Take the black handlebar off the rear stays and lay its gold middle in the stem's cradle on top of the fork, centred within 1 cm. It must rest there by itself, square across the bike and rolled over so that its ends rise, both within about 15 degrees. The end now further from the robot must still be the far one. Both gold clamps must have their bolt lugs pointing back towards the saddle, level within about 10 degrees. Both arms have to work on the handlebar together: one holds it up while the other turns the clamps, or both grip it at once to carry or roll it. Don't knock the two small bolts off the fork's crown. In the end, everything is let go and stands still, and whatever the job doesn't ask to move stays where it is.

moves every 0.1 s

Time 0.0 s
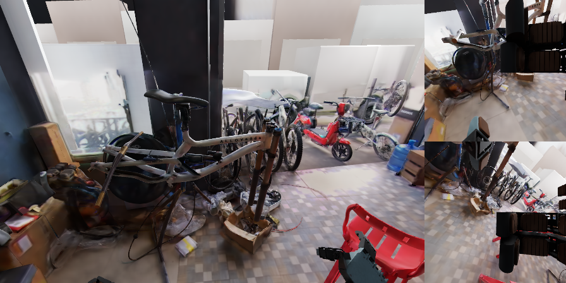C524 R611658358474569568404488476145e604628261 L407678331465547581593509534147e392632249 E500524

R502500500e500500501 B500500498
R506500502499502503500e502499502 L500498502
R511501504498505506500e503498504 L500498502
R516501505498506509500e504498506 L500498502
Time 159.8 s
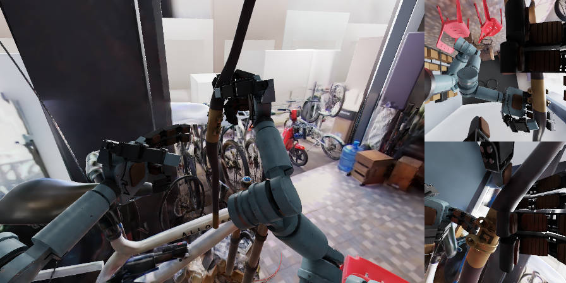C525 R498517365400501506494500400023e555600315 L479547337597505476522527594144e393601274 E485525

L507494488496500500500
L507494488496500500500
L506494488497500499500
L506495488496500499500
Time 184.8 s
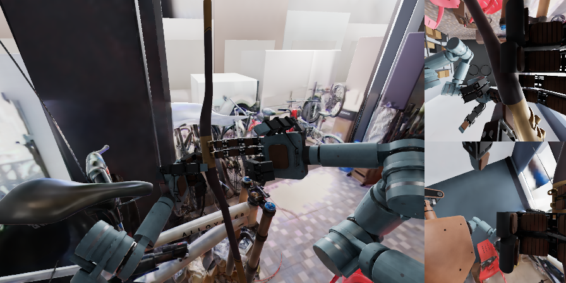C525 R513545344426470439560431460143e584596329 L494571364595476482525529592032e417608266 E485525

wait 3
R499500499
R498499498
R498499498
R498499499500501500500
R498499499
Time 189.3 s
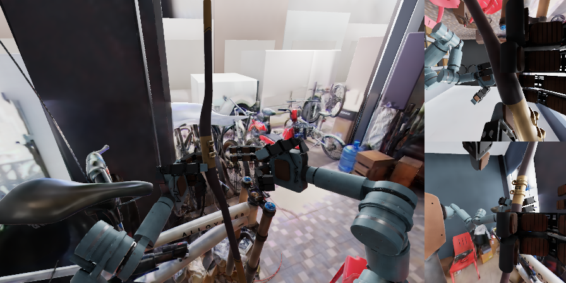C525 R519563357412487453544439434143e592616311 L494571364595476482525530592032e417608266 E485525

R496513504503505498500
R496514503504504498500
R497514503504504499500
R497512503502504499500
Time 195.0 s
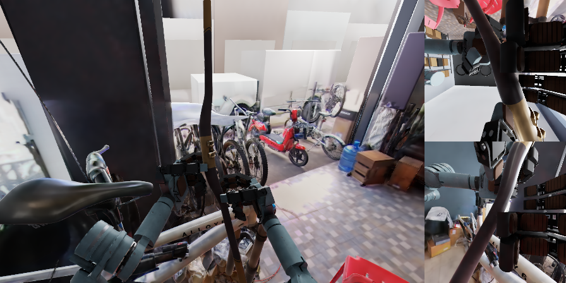C525 R503591358401510491505463407062e579630268 L494571364595476482525530592032e417608266 E485525

R496500500
R497500500
R497500499
R497500499
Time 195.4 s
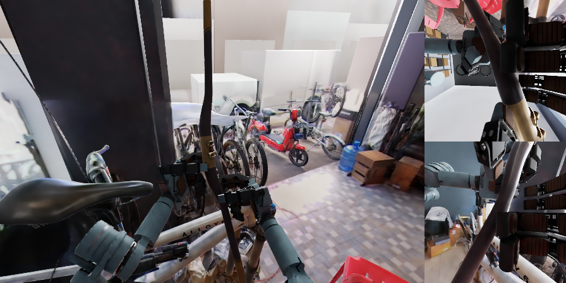C525 R502592358401510491505463407062e578630268 L494571364595476482525530592032e417608266 E485525

hold
R498500500
R498500500
R498500500
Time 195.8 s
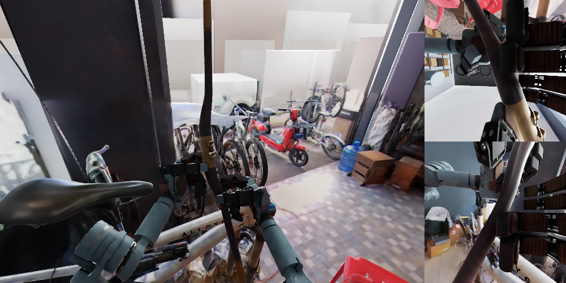C525 R501592358401510491505463407062e578630268 L494571364595476482525530592032e417608266 E485525

R498499500
R498499500
R498500500
R498500500
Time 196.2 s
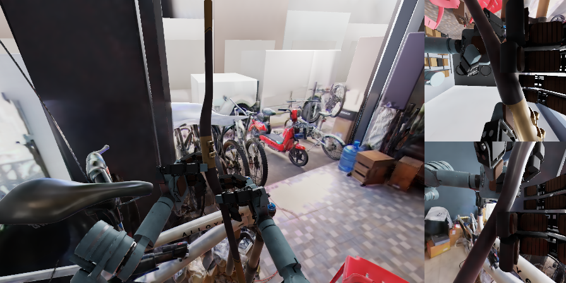C525 R500592358401510491505463407062e577630268 L494571364595476482525530592032e417608266 E485525

R497500500
R497500500
R498500500
hold
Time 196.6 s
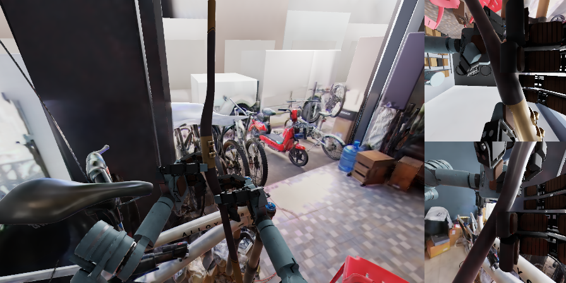C525 R499592358401510491505463407062e577630269 L494571364595476482525530592032e417608266 E485525

hold
hold
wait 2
R499499500500500500460
R500499500500501500460
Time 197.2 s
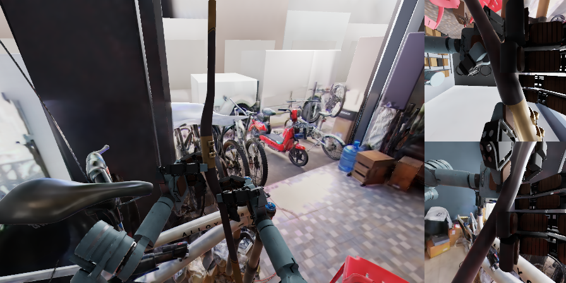C525 R499592358401510492504463407028e576630269 L494571364595476482525530592032e417608266 E485525

R500500500500500500476
R499500500500500500478
R500500500500500500481
R500500500500500500481
R500499500500500500482
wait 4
L500499500500500500518
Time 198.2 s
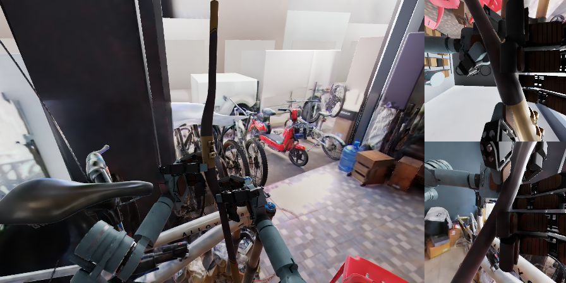C525 R499592358401510491505463407026e576630269 L493571364595476482525529592032e417608266 E485525

L500499500500500500518
L500500500500500500516
hold
hold
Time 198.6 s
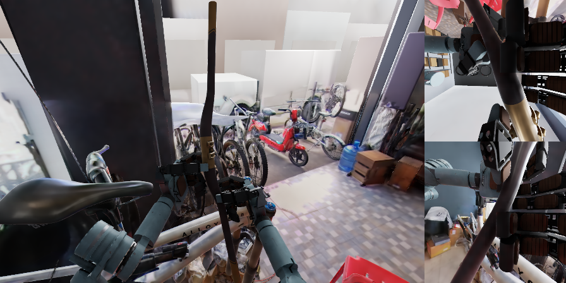C525 R499592358401510491505463407026e576630269 L493571364595476482525529592041e417608266 E485525

hold
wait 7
L500499500500500500540
L500499500500500500540
L500500500500500500540
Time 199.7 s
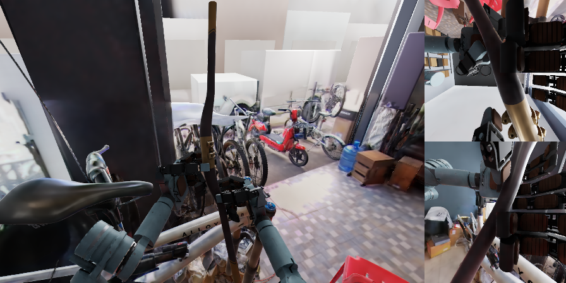C525 R499592358401510491505463407026e576630269 L494571364595476482525529592085e417609266 E485525

L500500500500500500540
L495501497500500500540
L490502493500500500532
L489503492500500500517
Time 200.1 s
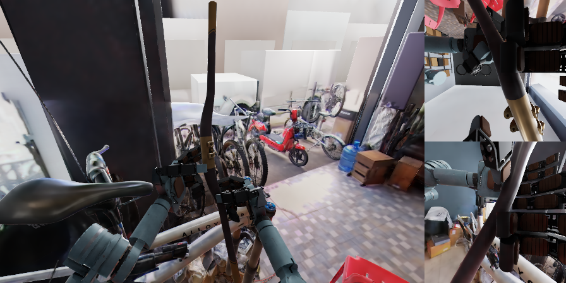C525 R499592358401510491505463407026e576630269 L491571362595475482525529592140e415610265 E485525

L489504492499500501505
L493503495
R506500501501502498490 L496502496
R512500502501504497490 L496502494500499501500
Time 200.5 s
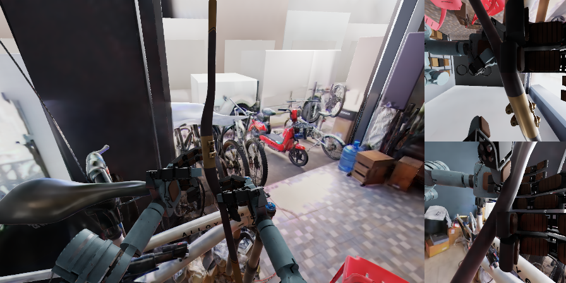C525 R499592358401511492503463407026e576630268 L489572360595476482525530592142e411612264 E485525

R514500502500505497490 L496503493
R513499502500505496490 L496503492500500501500
R513499503500504497490 L496503492499500502500
R513499503501504497490 L496503493
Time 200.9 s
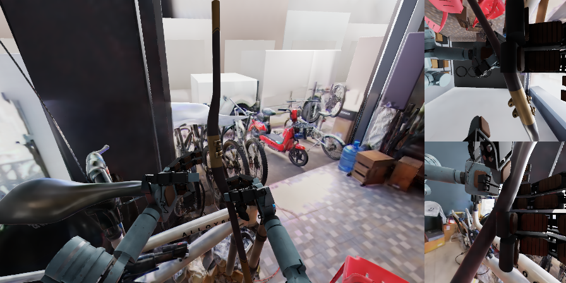C525 R506592359401517500494464407026e577630267 L487573356596478483524531592142e409614262 E485525

R510499502501503497490 L496502494500500501500
R510500502500503498490 L498503494500500502500
R513500503500504497490 L499503494499499502500
R514500503500504497490 L499504493499499503500
